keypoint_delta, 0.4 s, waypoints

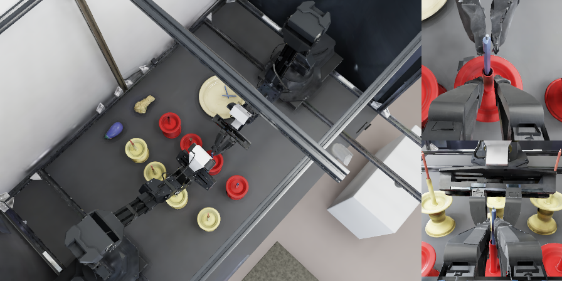R 6 1299 349, -67 17 -72, -74 -1 68, 3. L -7 1358 336, 55 64 54, 70 0 -71, 10. Camera 1462, 0 96 29, 100 0 0

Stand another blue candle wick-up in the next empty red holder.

R501506501496499502503499496 L500500500493500507507500493
